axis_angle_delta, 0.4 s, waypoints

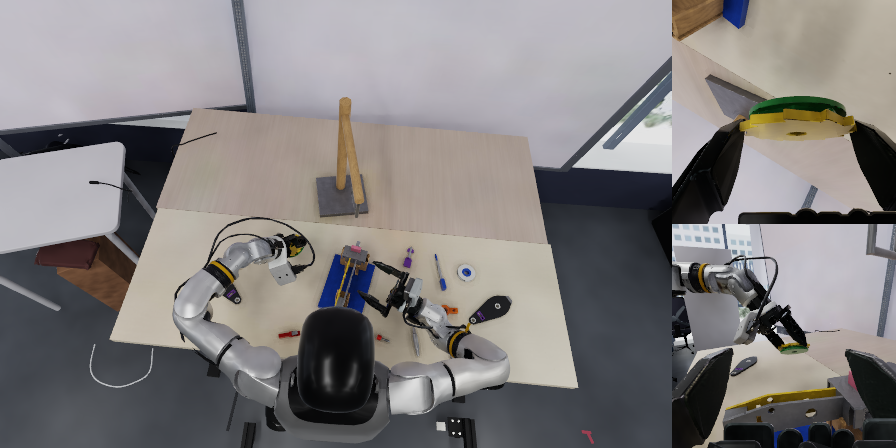R 252 -69 172, 40 89 22, 92 -40 -6, 81. L 354 133 106, 49 -33 -81, -20 86 -47, 70. Camera -91 8 1041, 49 1 -87, 7 -100 2

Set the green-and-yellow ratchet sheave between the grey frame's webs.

right position: 0.2 2.8 1.5; rotation: 0.65 -0.39 0.65 9.0; gripper: 8.2
left position: -4.9 -7.5 4.8; rotation: -0.93 0.37 0.06 31.6; gripper: 5.9
